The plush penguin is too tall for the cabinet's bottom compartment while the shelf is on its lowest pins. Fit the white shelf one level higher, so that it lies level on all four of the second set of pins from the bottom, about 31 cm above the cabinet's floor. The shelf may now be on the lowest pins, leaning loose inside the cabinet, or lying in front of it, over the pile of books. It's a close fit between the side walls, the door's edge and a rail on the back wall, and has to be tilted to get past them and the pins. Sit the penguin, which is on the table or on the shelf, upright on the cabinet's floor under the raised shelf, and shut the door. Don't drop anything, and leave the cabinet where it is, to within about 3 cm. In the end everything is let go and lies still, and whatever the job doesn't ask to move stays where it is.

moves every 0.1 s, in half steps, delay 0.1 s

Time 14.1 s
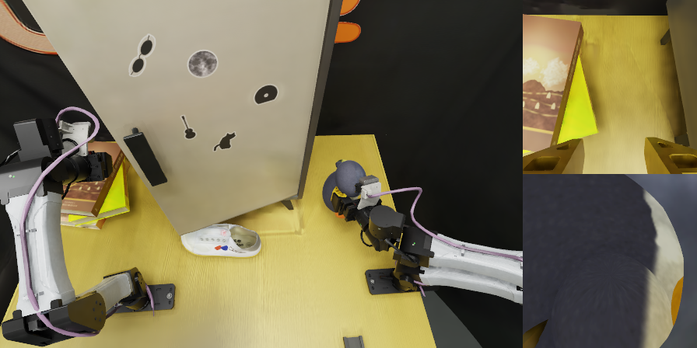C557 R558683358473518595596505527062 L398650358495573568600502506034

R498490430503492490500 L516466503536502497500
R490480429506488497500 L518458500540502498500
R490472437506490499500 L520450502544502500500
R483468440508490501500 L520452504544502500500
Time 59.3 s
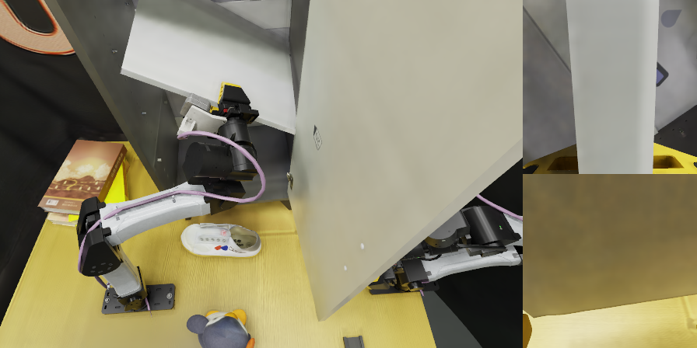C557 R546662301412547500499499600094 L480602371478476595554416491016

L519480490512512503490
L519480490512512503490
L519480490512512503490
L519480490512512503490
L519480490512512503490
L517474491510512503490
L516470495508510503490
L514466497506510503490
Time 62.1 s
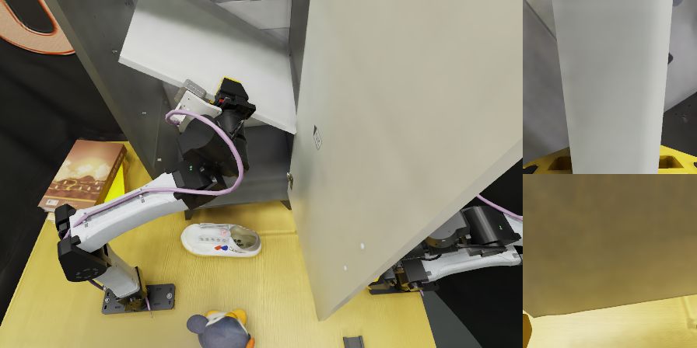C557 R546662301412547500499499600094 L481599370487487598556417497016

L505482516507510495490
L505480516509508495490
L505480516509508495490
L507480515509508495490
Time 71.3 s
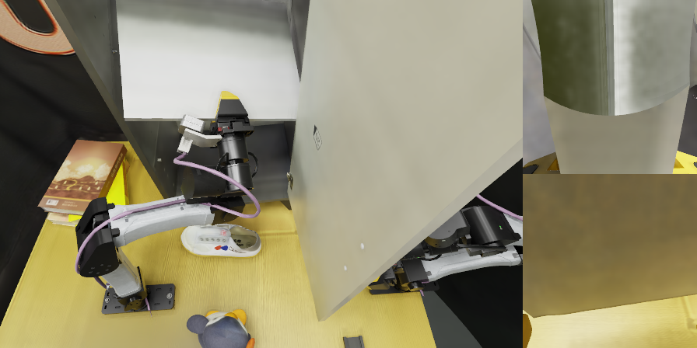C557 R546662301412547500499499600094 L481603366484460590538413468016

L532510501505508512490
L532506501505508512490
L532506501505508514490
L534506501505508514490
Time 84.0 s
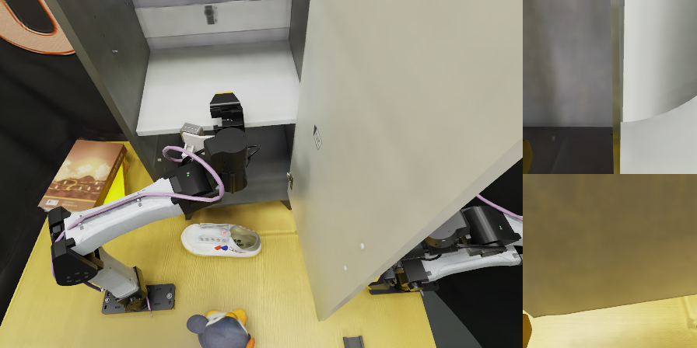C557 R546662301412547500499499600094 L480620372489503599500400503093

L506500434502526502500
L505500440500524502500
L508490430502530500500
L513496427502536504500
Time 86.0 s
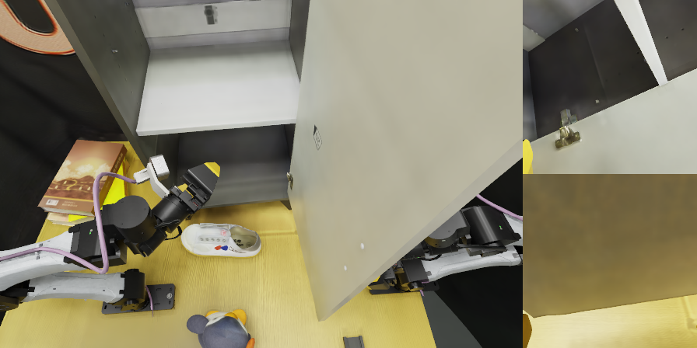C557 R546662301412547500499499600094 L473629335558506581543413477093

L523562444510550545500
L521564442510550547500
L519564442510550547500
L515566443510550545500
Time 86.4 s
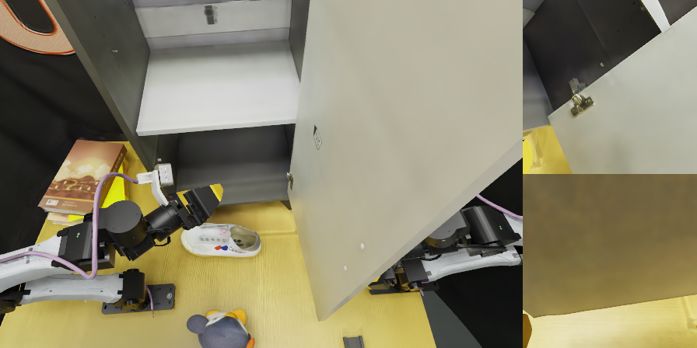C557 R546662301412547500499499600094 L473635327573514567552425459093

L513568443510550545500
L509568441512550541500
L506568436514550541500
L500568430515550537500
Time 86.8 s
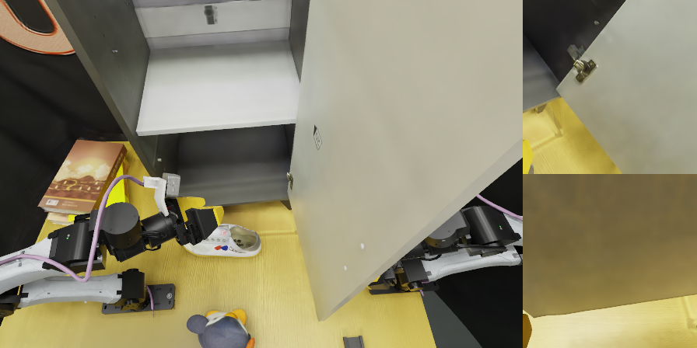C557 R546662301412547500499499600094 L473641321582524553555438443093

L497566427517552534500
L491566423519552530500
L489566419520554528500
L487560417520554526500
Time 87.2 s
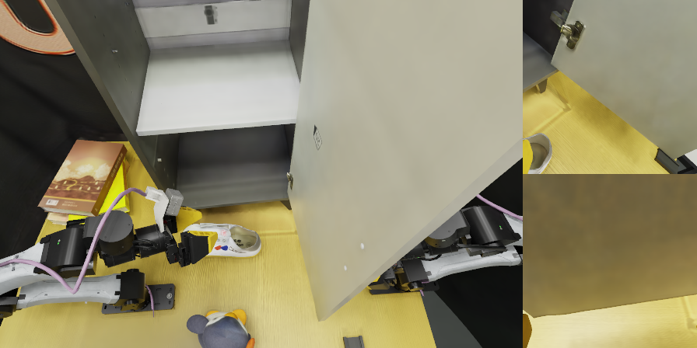C557 R546662301412547500499499600094 L469648312588530538548452427093

L487562419520552526500
L485562420522552526500
L481562420522550526500
L481560424522550526500
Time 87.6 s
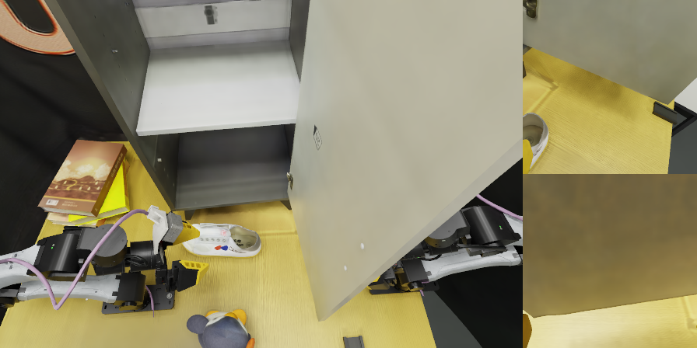C557 R546662301412547500499499600094 L466655301591536519532466412093

L479560426522548524500
L476560430522546524500
L476560430522546524500
L476568434522542520500
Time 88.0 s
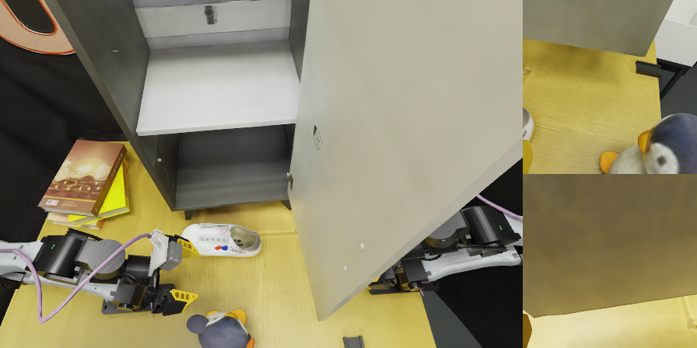C557 R546662301412547500499499600094 L463662291590543503514477404093

L477576440523538516500
L479584446521532510500
L484578454518526506500
L491568463514520501500
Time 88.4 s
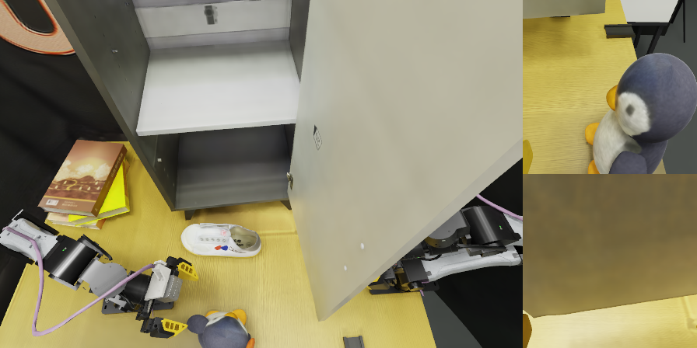C557 R546662301412547500499499600094 L459672280585550486490489401093

L500540478508510497500
L504526480505508494500
L504520480503508494500
L502522476503510494500
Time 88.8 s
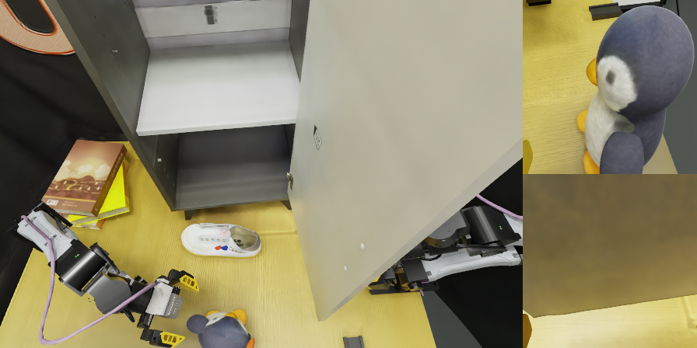C557 R546662301412547500499499600094 L457683275583553481480496402093

L502522478502508496500
L502516480500506496500
L503512484498504496500
L501512486498504496500
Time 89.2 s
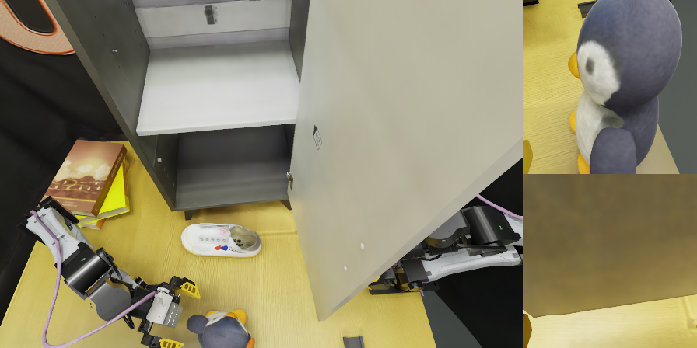C557 R546662301412547500499499600094 L457686272582552478474499403093

L501514486498504498500
L501514484500506498500
L501510486
L501506488
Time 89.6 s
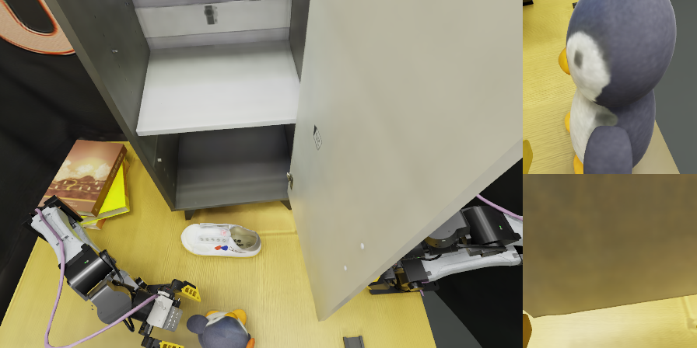C557 R546662301412547500499499600094 L457689271582552476472500404093

L503502490
L503500494
L503502494
L503502494
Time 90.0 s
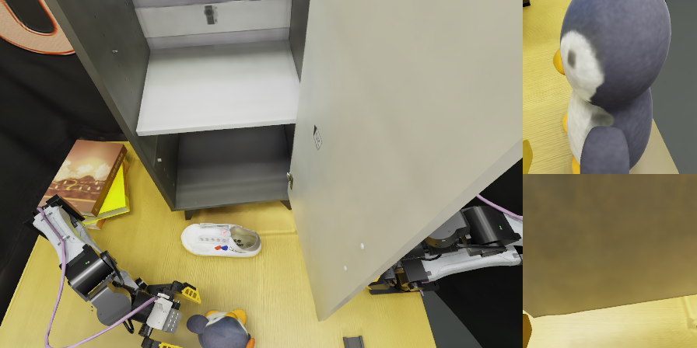C557 R546662301412547500499499600094 L457689271582551476471501404093

L503502494
L500502496
hold
hold
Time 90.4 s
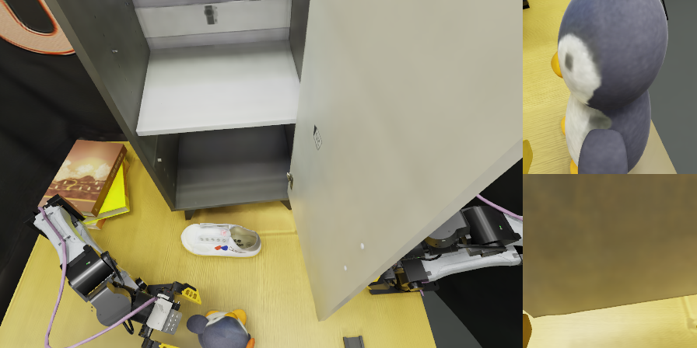C557 R546662301412547500499499600094 L457689270583550475471500404093

hold
hold
hold
L523520494500500498500
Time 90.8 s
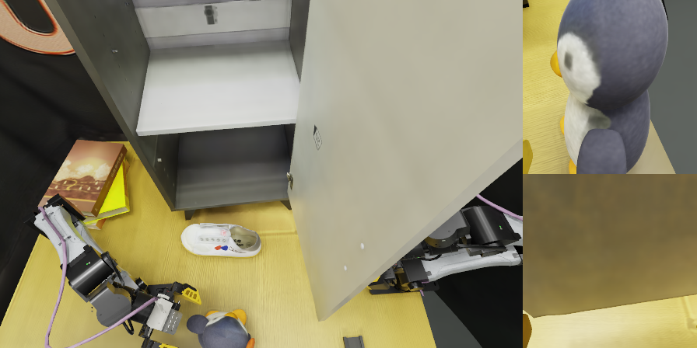C557 R546662301412547500499499600094 L457689270583551475471500404093

L543534488499498494500
L543534486499500494500
L544518478497504490500
L545496474491508485500
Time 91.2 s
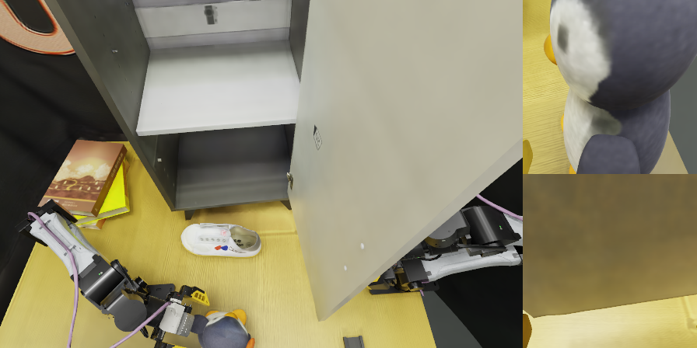C557 R546662301412547500499499600094 L461697270582553480475501403093

L544494476491506485500
L534494479493506487500
L528490478495508489500
L526488482495508489500
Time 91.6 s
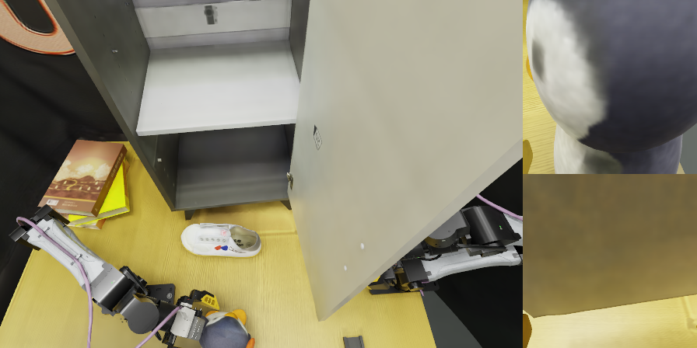C557 R546662301412547500499499600094 L467700268584550479476501403093

L523490486497506492500
L521494486497506494500
L519496486498506496500
L519496488498506496500
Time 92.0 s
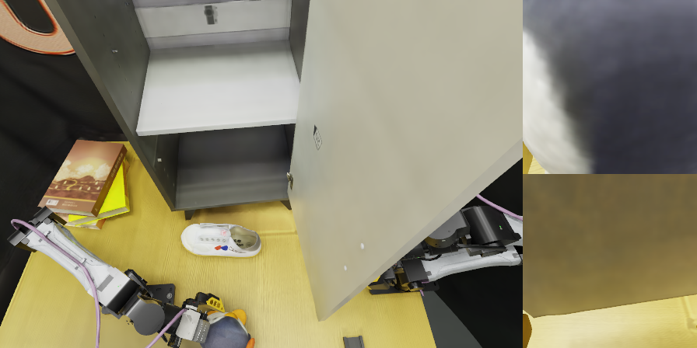C557 R546662301412547500499499600094 L470700267585548479475500403093

L517496489498506496500
L511492491499506494500
L507490493497506494500
L503490494498506496500
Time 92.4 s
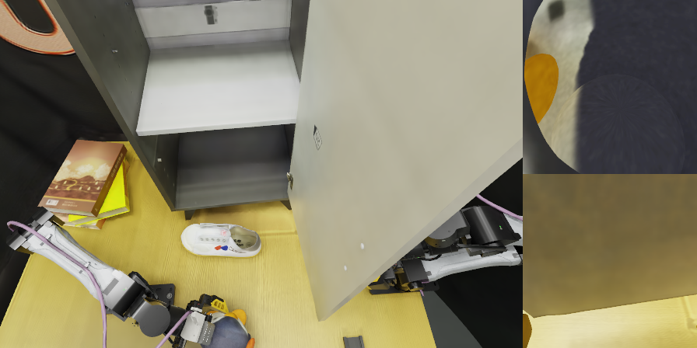C557 R546662301412547500499499600094 L473701266585548478475500403093

L503492494498506498500
L502494496
L502492496
L500492496
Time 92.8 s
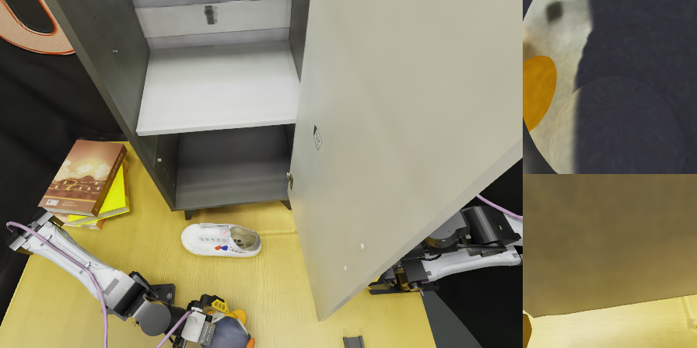C557 R546662301412547500499499600094 L473701266585548478474500403093

L500496496
L500496496
L500496498
L502496500
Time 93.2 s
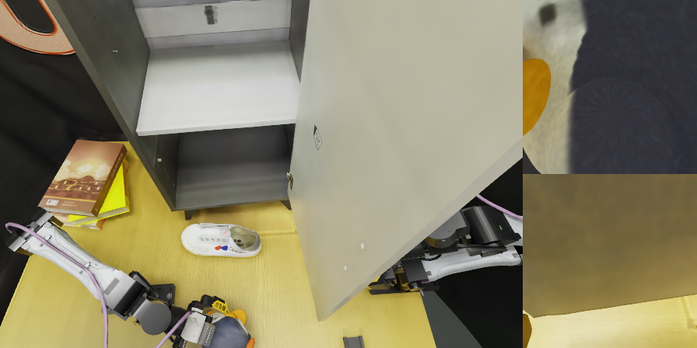C557 R546662301412547500499499600094 L473701265584548476472500404093

hold
L502496500
L500496500
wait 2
L500498500500498498495
L500498500500498500495
L500498500500500500492
L502498502500498500492
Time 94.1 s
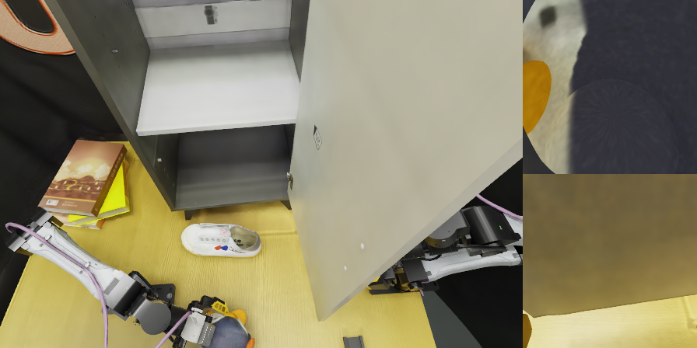C557 R546662301412547500499499600094 L473701265584548476472500404088

L500498500500500500492
L500498498500500500492
L500498500500500500492
L500498500500500500492
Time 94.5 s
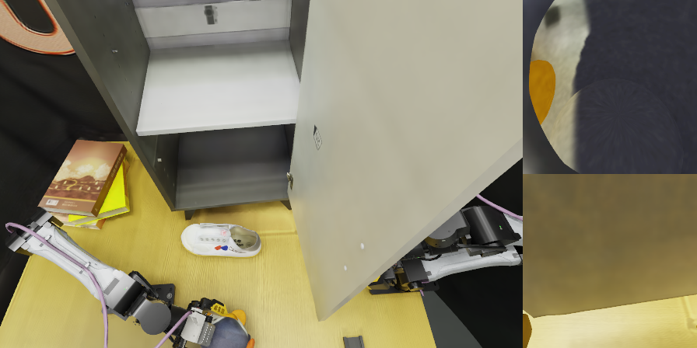C557 R546662301412547500499499600094 L473701265585548476473500404077

L500498500500500500492
L500498500500500500492
L500498500500500500492
L502498500500500500492
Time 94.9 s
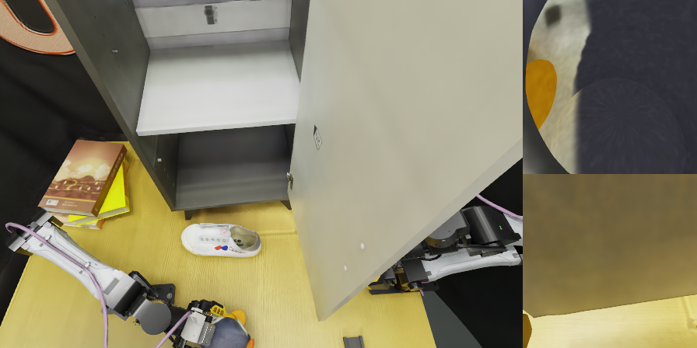C557 R546662301412547500499499600094 L473701265584548476473500404069

L502498500500500500492
L502498500500500500495
L500496498500500498495
L500496498500500498506
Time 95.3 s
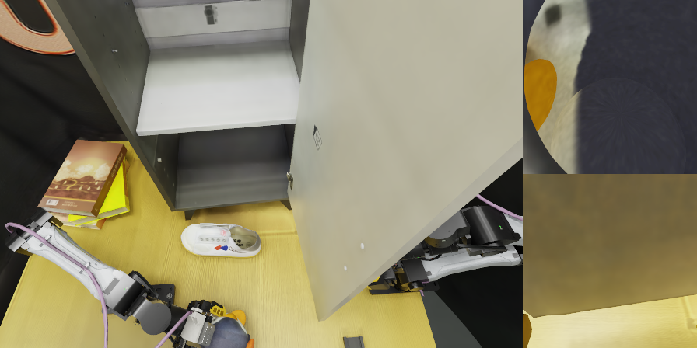C557 R546662301412547500499499600094 L473701265584548476473500404068

hold
hold
hold
hold
L502468504
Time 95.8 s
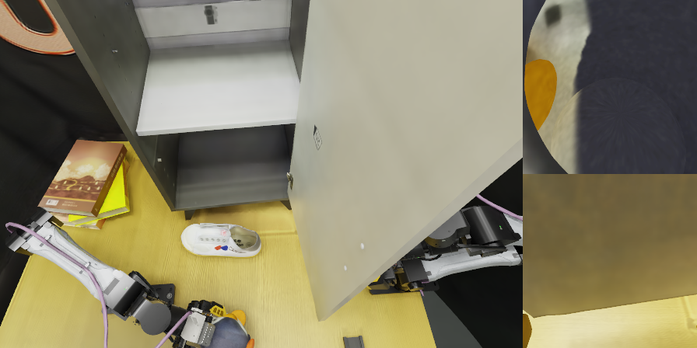C557 R546662301412547500499499600094 L473701265584548476473500404068

L503440510
L509416537498488498500
L514410562498480496500
L516426592500468500500
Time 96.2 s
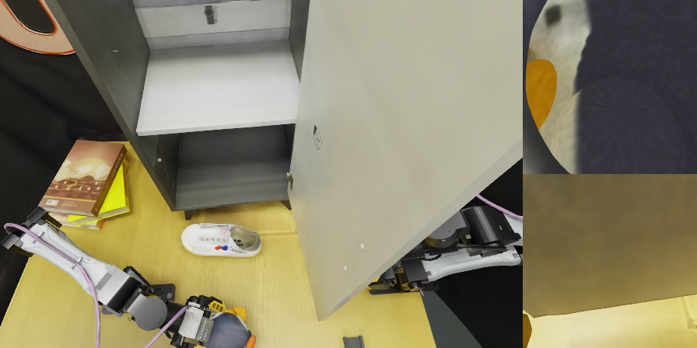C557 R546662301412547500499499600094 L474690268587545479477500403068

L515440604504464504500
L515446606503462506500
L515444604502462504500
L514452592502466502500
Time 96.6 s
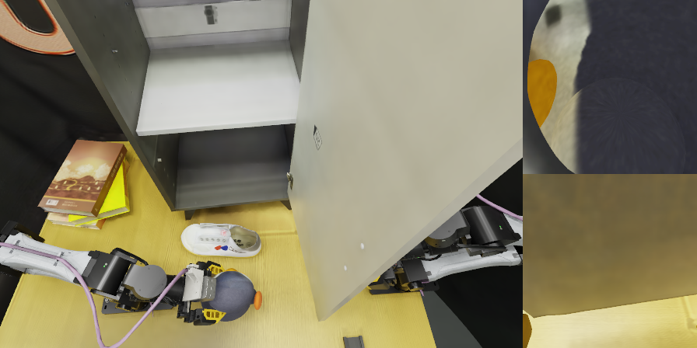C557 R546662301412547500499499600094 L478676286590543501501500400068

L513464581502468502500
L511476561502476502500
L510474565500472500500
L511470573500468498500
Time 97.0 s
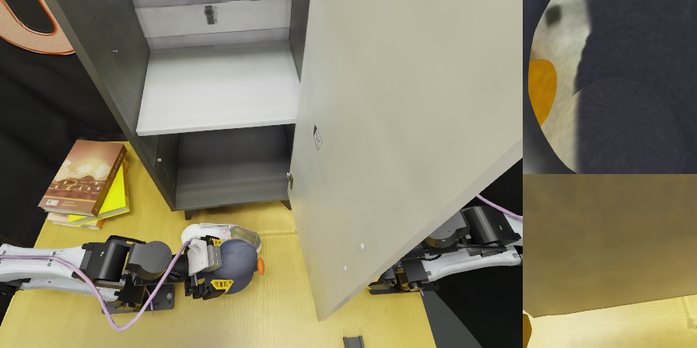C557 R546662301412547500499499600094 L480670299588544518520500402068

L508474563500470496500
L508474571503466494500
L507474577503460492500
L508476565501466492500
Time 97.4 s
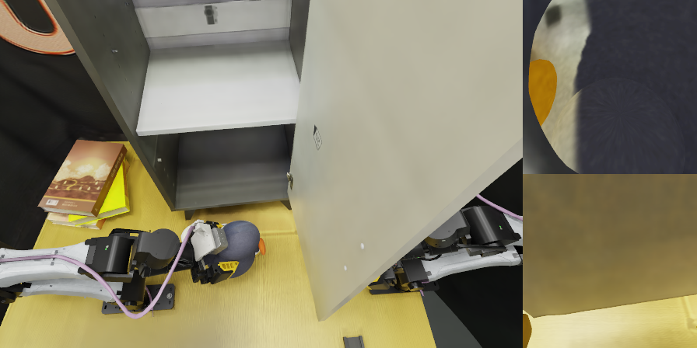C557 R546662301412547500499499600094 L481668307585544529532502405068

L510470571501462490500
L509464579503458486500
L508466567503464486500
L507466573503462486500
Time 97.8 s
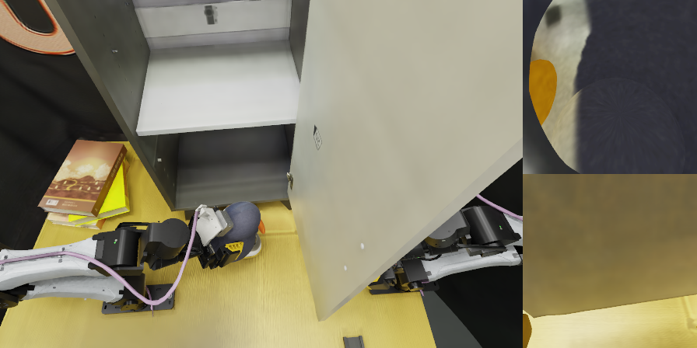C557 R546662301412547500499499600094 L482666319576544547551503414068

L505466579503460486500
L505466597503454486500
L501472604505452486500
L499476580505464486500
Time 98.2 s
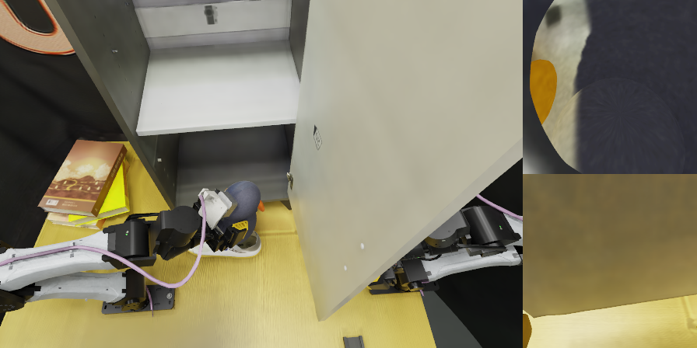C557 R546662301412547500499499600094 L483664331567543561566503425068

L497478580505466488500
L496478584505466488500
L496480586505468488500
L494484590505466488500
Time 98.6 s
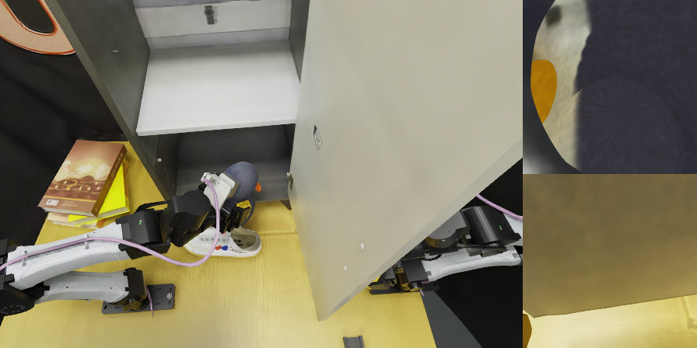C557 R546662301412547500499499600094 L483663343556541572578504438068

L494488592505468488500
L495484582505470488500
L494486586507470489500
L492488588507470491500
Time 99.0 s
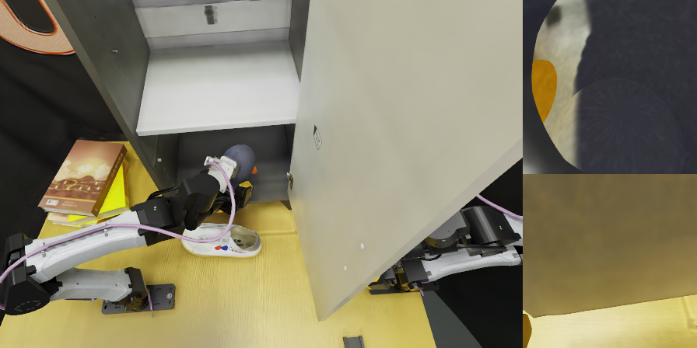C557 R546662301412547500499499600094 L481664355544541580587504450068

L494486570507478491500
L493490572505478490500
L494492570505482490500
L496490562505484490500
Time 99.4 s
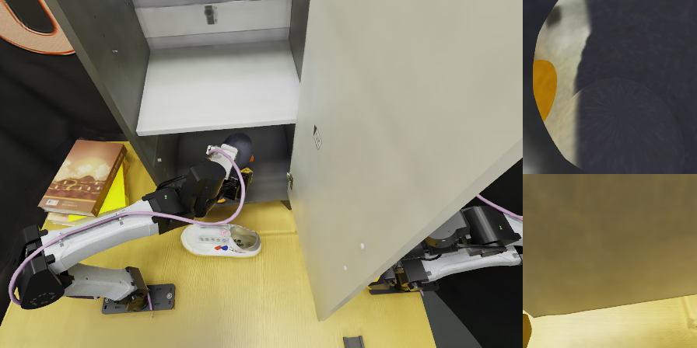C557 R546662301412547500499499600094 L481665366536540584592504460068

L497496558505486492500
L499498550505490492500
L499496550505492492500
L499494538505494492500
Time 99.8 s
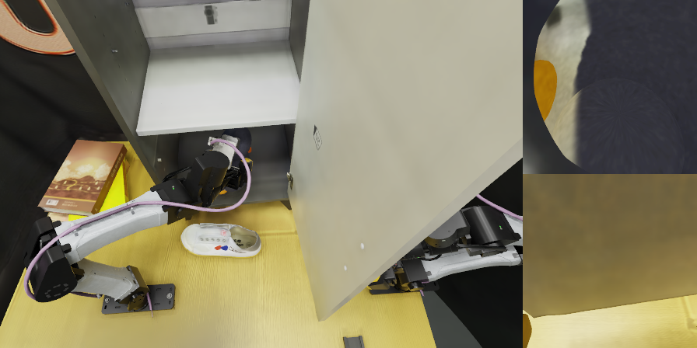C557 R546662301412547500499499600094 L480666373531540587594503465068

L503496530501496494500
L506500527
L505504529498500496500
L502508524
